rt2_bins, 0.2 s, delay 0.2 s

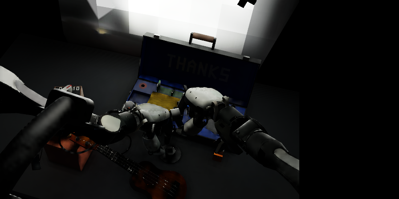R 435 -97 118, -30 83 -47, 93 36 2, 15, tips -48 -92 64, -48 -50 68, -30 -74 2, -42 -74 -12, -52 -71 -29. L 410 -66 32, -17 -56 -81, 98 -15 -10, 20, tips 11 -93 77, 12 -46 78, 18 -73 14, 36 -72 6, 55 -70 -2. Camera -148 -204 938, 60 20 -77, 31 -95 0

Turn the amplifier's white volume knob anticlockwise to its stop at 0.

0 142 130 130 101 118 130 255 128 128 128 128 128 128 128 128 128 128 128 128 128 128 128 134 136 147 129 120 102 146 128 127 128 128 129 128 128 128 128 128 128 128 128 128 128
